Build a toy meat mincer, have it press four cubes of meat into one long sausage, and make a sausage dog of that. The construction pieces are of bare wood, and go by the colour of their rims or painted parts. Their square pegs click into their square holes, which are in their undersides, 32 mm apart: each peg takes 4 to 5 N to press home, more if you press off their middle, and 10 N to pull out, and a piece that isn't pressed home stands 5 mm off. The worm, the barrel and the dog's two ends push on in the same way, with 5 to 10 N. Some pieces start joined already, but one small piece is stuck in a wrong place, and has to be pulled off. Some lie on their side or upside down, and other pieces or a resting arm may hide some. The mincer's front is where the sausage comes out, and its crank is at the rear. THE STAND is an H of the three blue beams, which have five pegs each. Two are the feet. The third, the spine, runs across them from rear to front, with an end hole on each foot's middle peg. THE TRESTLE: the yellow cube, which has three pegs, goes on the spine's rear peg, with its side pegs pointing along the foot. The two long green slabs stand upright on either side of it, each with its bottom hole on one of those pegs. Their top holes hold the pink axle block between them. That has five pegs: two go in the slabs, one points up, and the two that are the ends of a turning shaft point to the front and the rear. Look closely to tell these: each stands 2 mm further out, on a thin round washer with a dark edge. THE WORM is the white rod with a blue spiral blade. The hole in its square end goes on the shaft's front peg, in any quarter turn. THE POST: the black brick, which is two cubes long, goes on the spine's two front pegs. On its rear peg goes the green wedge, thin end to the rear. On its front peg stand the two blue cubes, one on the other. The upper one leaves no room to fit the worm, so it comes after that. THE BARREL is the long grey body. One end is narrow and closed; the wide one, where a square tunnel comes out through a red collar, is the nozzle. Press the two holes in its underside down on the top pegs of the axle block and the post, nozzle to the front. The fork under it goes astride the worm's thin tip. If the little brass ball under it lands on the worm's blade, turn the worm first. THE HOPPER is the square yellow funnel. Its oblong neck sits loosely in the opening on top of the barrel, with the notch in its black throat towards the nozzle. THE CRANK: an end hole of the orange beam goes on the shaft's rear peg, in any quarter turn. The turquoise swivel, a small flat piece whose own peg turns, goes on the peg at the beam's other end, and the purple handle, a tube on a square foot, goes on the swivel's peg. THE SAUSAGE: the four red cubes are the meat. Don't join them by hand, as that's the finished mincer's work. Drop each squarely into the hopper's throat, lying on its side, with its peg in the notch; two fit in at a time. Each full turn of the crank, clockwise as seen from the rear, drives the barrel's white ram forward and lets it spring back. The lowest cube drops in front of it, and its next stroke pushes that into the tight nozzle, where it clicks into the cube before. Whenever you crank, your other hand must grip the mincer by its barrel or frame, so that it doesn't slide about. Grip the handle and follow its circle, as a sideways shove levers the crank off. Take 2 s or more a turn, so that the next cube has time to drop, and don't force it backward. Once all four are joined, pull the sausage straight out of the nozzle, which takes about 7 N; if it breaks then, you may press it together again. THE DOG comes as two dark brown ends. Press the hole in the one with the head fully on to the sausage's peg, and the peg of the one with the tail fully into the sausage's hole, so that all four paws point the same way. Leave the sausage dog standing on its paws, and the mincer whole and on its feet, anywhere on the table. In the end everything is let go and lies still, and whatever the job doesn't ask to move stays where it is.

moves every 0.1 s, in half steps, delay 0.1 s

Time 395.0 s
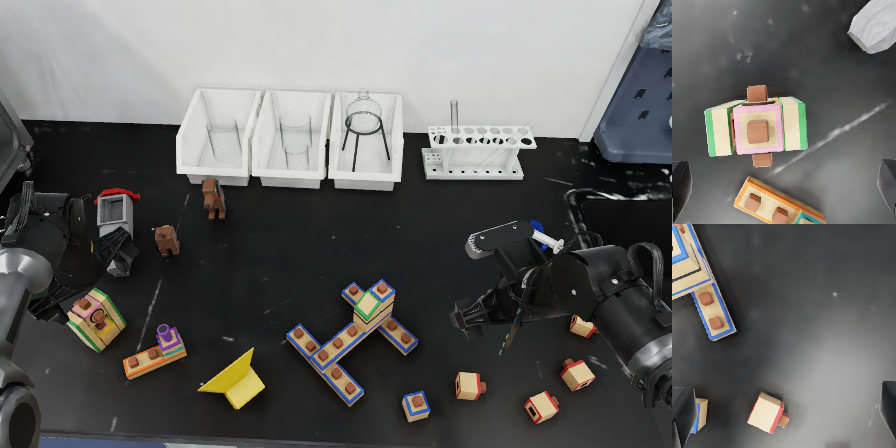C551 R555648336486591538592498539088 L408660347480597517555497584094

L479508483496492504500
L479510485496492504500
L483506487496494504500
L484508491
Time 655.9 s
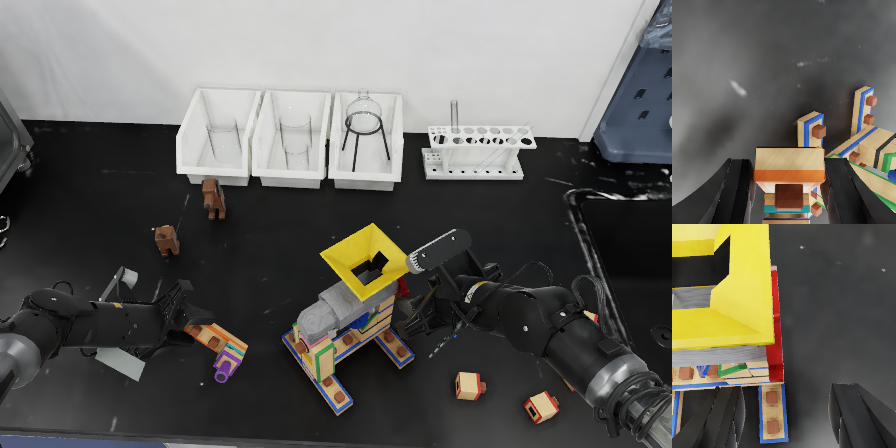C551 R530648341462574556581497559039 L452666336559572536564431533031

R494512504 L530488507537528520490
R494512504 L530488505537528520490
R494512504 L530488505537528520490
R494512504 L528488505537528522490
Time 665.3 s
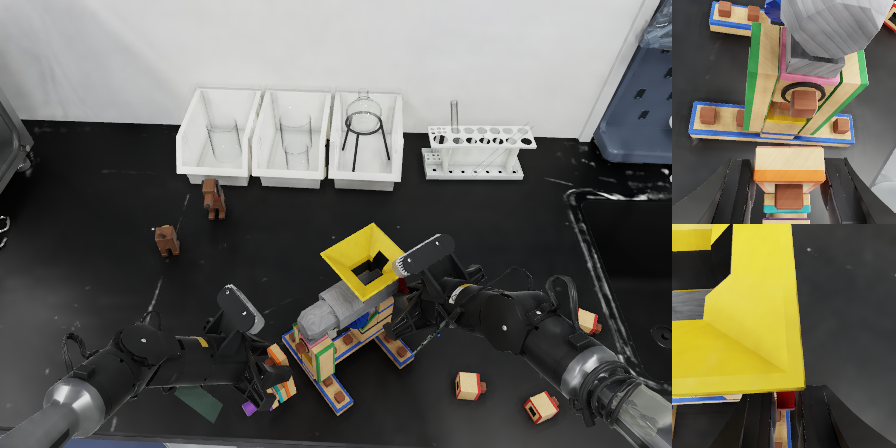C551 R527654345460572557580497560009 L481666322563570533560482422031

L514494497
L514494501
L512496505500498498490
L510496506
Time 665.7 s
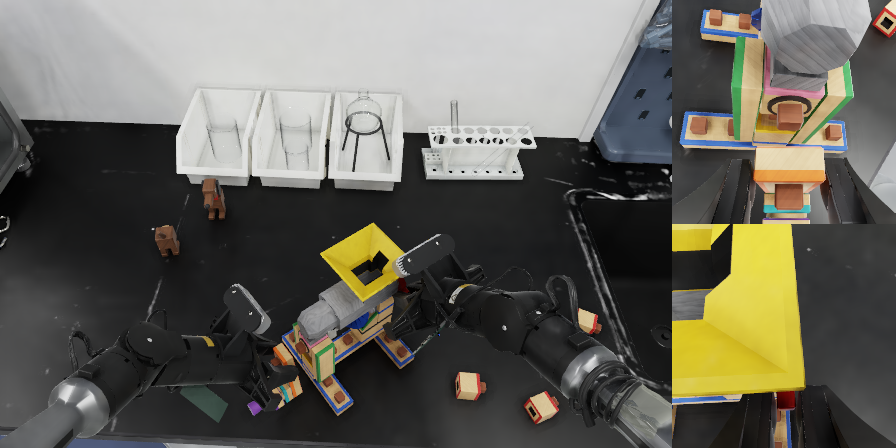C551 R527654345460572557580497560009 L484665322564570532559483421031

L508498506
L506498506
L504498504
hold
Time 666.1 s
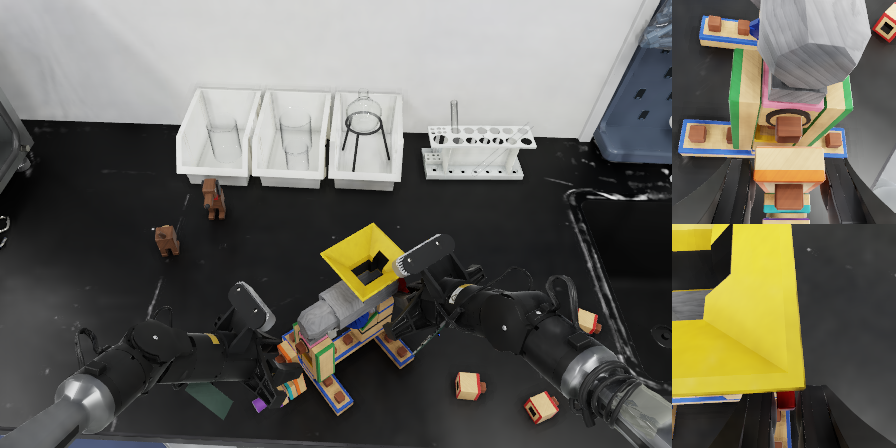C551 R527654345460572557580497560009 L485665323564569533559483421031

hold
hold
L502498502
L504498502
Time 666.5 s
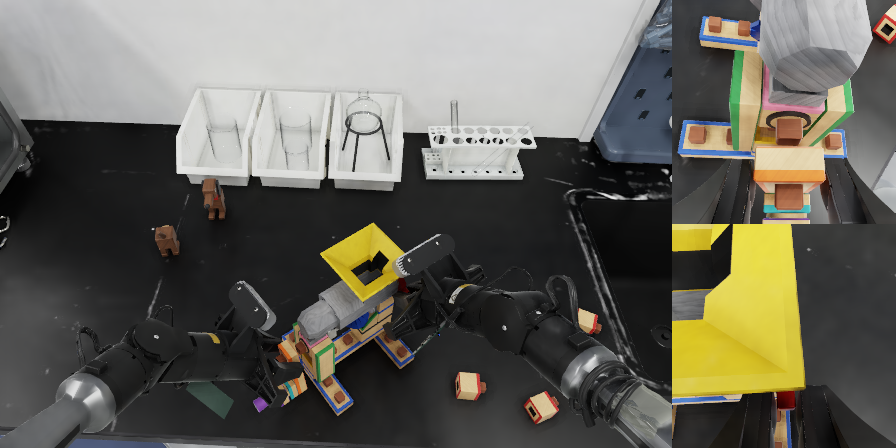C551 R527654345460572557580497560009 L485665323564569533559482421031

L508498506
L510498506
L508498506
L504498506
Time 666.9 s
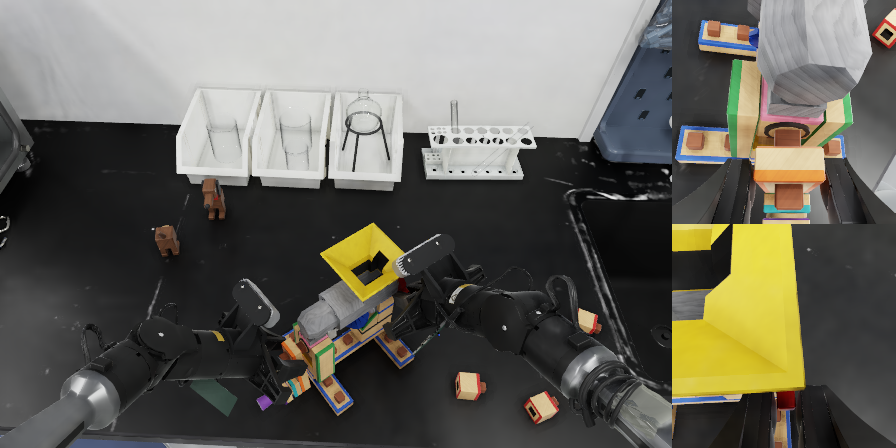C551 R527654345460572557580497560009 L486665324564569533559482422031

L504498504
hold
hold
hold
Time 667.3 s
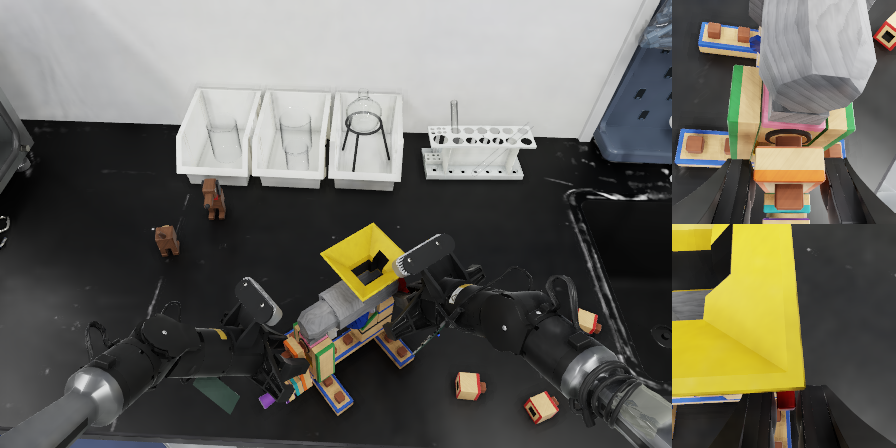C551 R527654345460572557580497560009 L487665324564569533559482422031

hold
L502496502
R498500498 L502494504502498498490
R496502494498500500493 L506492506
R494504492 L508488510504498498490
R492504492496498500493 L511484512504498496490
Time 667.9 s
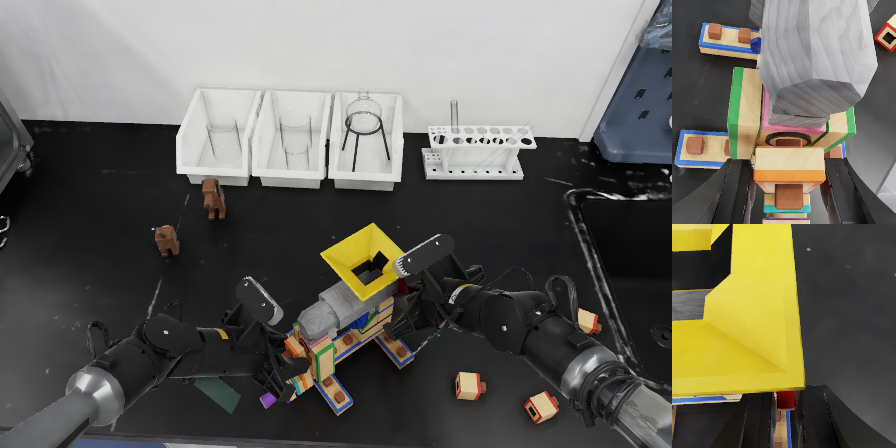C551 R527654344461572557580497560009 L487665325564569533560482422031

R490506490 L513482513504498494490
R487506487494496500493 L515478515506498494490
R485508485494496502493 L517474519506496494490
R483510483494494502493 L517472519508496494490
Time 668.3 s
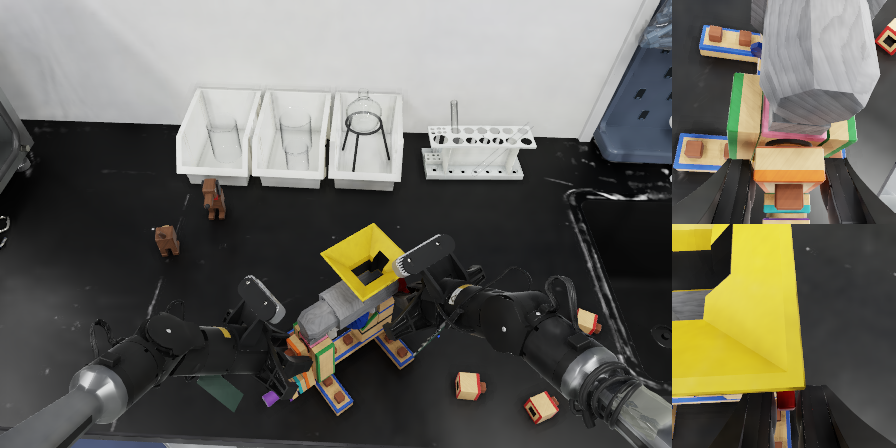C551 R527653344461572557580497560009 L488665325564569533560481422031

R481510481492494500493 L517470519508496492490
R481510481492494500493 L517470517506496492490
R481510481492494502493 L517470517506496492490
R483508485494496500493 L513476513506498494490
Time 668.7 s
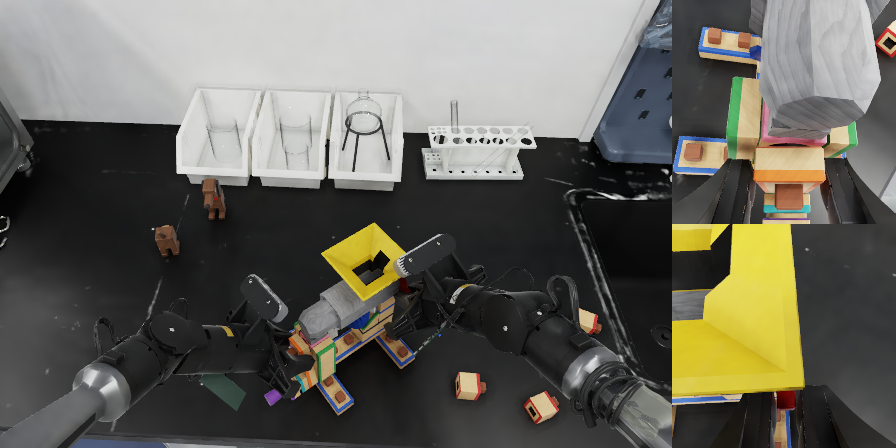C551 R527653345461572557580496560009 L489665326564569533560481422031

R485508487494496500493 L508480508504498496490
R488506491496498500493 L504484506504500498490
R492504492 L502488502
R494502496498498500493 L500492500502500500490
R494504496 L498492502
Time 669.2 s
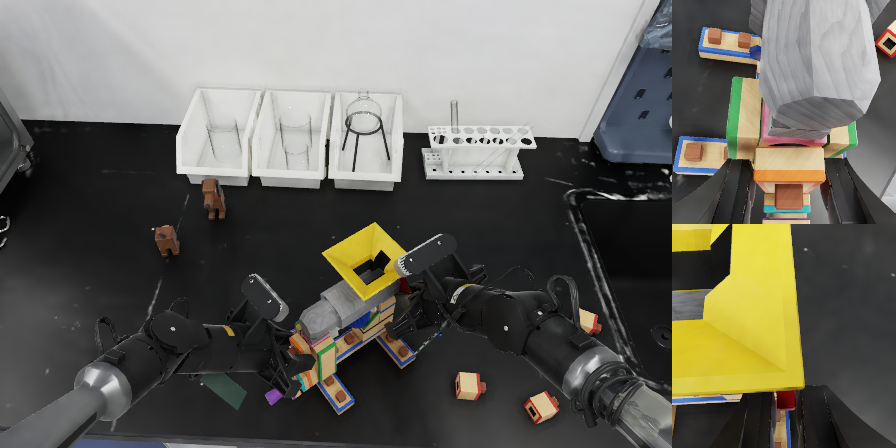C551 R527653345461572557580496560009 L489665326564569533560482422031

R496502498500498500493 L496496500
R500500502 L496498496500502502490
L496498496
L496498498
L496498498
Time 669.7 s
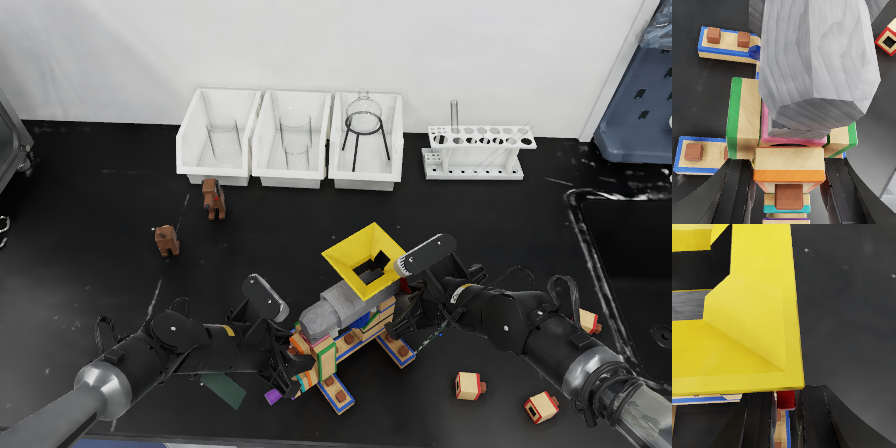C551 R527653345461572557580496560009 L489665326564569533559482422031

L496498498
L496498498
L496498498
L496498498
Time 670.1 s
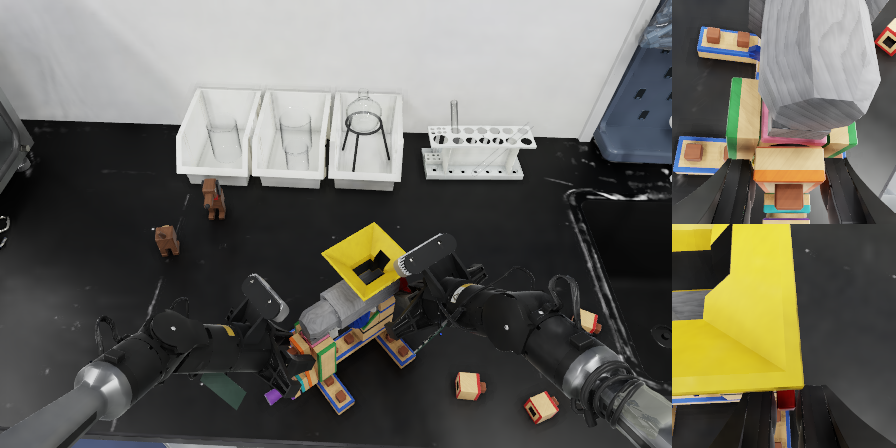C551 R527653345460572557580496560009 L489665326564569533559482422031

L496498498
hold
hold
hold
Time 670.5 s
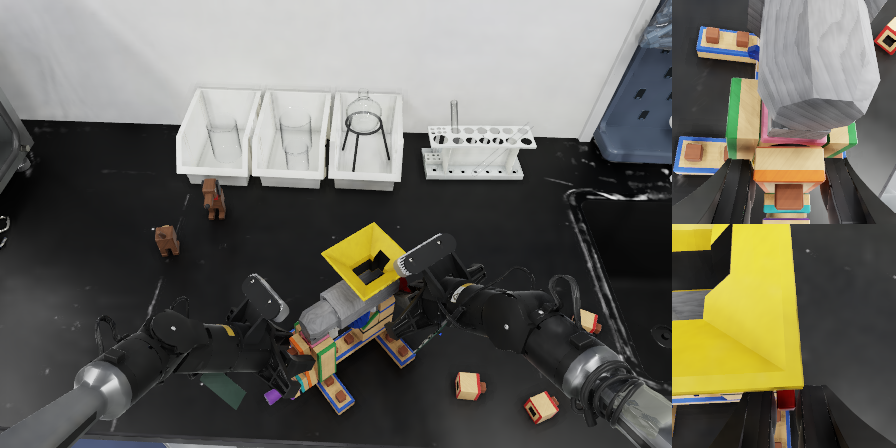C551 R527653345460572557579496561009 L489665326564570532559482421031

hold
R500502500 L498498498502500500526
R500504500498502500493 L500496500502500500526
R500506500498502500526 L500496502502500500521
R500506500498502500526
R504506498496502500518 L496494500
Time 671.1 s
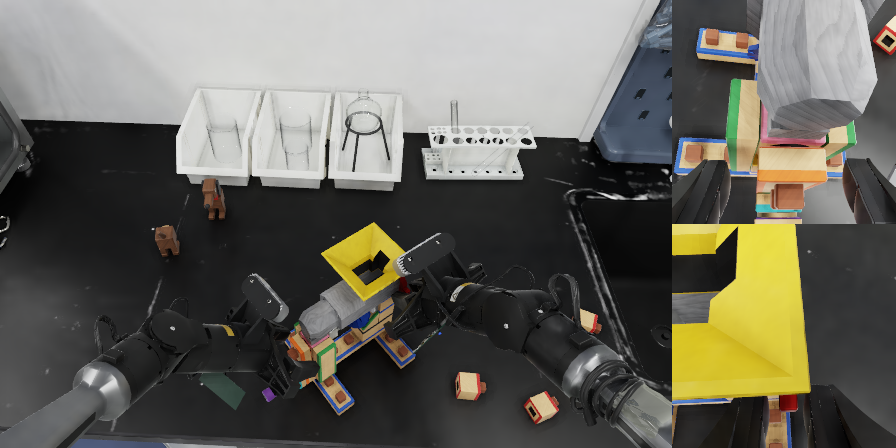C551 R526653345460572557579496561031 L489665326564569532559482421055

R510512498494504498500 L494492500
R516504489494504498500 L486480497504500498500
R523496481494504498500 L478468491
R537486470494506500500 L467456484
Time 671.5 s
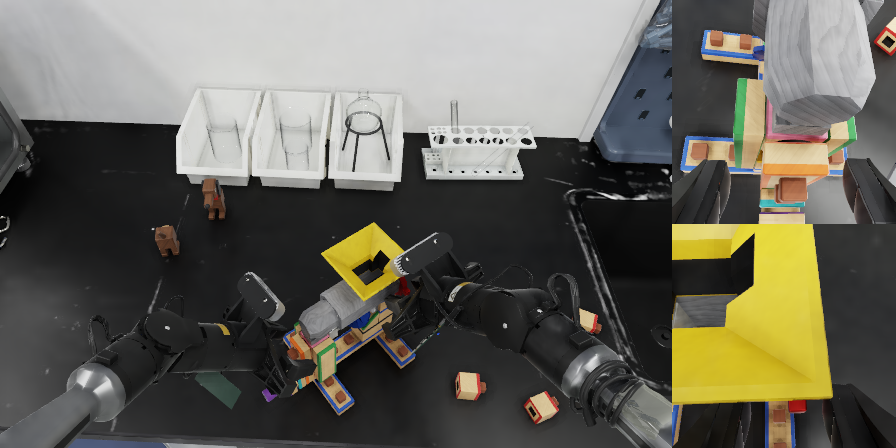C551 R526651343459572556578496562033 L487662325565568534559483421055

R548480464492508498500 L461452476
R570492463488516497500 L468446463506502500500
R584504464484522495500 L480442457512504499500
R579514470482522497500 L490456462510504498500
